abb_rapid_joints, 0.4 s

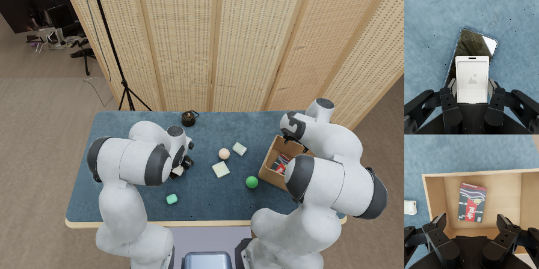R joints -45 -1 23 -135 0 134 -36, 462 -434 201, -1 1 -100, -52 -85 0, 85. L joints -7 12 -6 -149 2 160 -33, 417 148 49, -2 0 -100, -46 -89 1, 52. Camera -136 39 1189, 56 -1 -83, 1 -100 2
T_ROB_R: MoveAbsJ [-45.1,-0.7,23.4,-134.9,0.5,133.9,-35.7], vmax, fine, tool0;
T_ROB_R: g_MoveTo 84.7;
T_ROB_L: MoveAbsJ [-7.4,11.6,-5.6,-149.4,2.5,159.8,-33.1], vmax, fine, tool0;
T_ROB_L: g_MoveTo 51.9;

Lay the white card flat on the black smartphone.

T_ROB_R: g_MoveTo 84.5;
T_ROB_L: MoveAbsJ [-7.7,15.4,-4.3,-148.1,4.0,163.0,-33.5], vmax, fine, tool0;
T_ROB_L: g_MoveTo 11.7;
